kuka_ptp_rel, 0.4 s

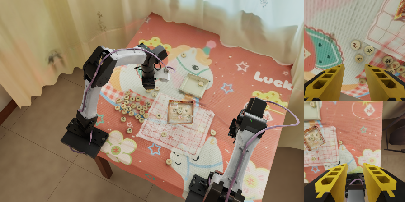R joints 0 58 67 -80 0 0, 190 -312 226, 33 -1 -94, -1 -100 0, 34. L joints -23 113 81 -52 -1 40, 357 163 60, 10 -2 -99, -88 -46 -8, 44. Camera -367 -210 1223, 46 23 -85, 44 -90 0

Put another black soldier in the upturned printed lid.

R: GRIP(34.2)
L: PTP_REL {A1 -0.10, A2 0.05, A3 -0.03, A4 0.01, A5 0.02, A6 -0.10}
L: GRIP(44.5)
